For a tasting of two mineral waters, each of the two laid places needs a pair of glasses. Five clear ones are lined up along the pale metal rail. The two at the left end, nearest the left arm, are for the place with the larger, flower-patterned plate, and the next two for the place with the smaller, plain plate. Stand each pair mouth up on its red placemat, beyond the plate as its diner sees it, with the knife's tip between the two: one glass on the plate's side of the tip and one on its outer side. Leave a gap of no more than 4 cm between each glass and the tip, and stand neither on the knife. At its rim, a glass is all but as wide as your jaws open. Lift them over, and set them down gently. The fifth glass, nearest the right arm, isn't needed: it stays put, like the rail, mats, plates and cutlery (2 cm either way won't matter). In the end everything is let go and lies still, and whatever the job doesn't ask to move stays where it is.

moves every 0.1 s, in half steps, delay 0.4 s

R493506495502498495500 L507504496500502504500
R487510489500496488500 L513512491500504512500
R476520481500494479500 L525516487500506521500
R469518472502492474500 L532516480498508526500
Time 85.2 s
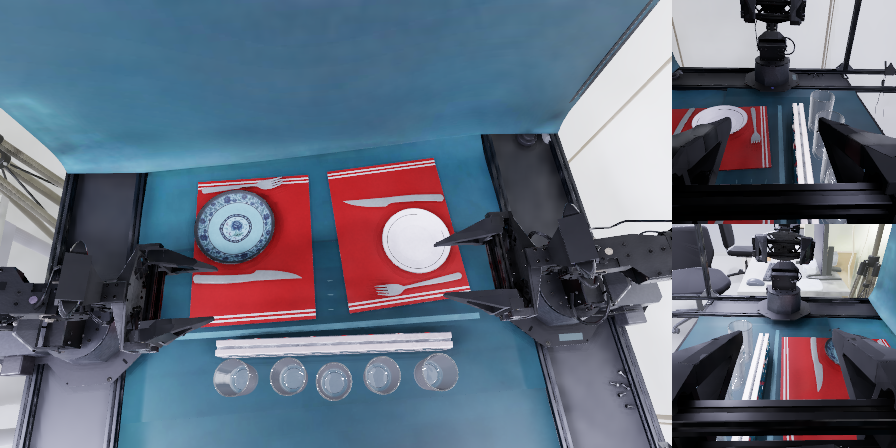C567 R539638297400499492492500600068 L454645289600502508508496400068

R465526465502490467500 L538522474498510530500
R463528461503488464500 L541524471499510535500
R466532459505488463500 L541526466500510537500
R468532458507488462500 L538526466501510536500
R473534458508488464500 L534526466501510536500
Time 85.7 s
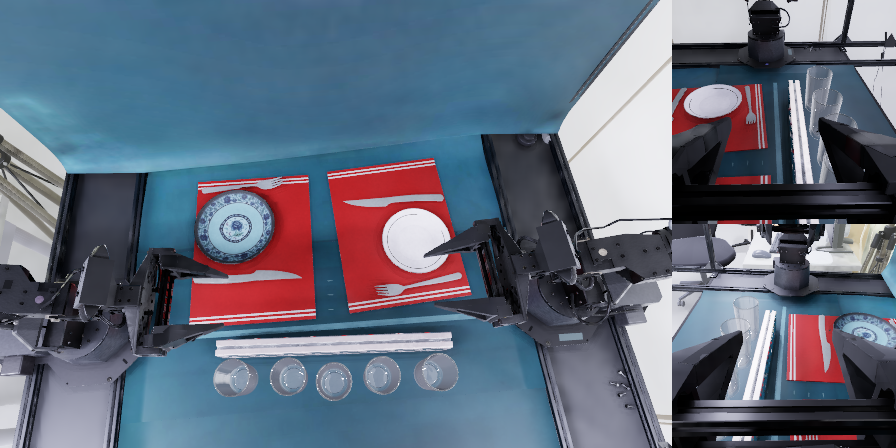C567 R535644294402514488488500599068 L458650287599516505505498400068

R477532458508488464500 L531528465503510535500
R481532456508488464500 L528528464503512535500
R482532455508486464500 L526528463503512535500
R488532457509488466500 L524528464503510535500
R490532457509488466500 L519526464503510535500
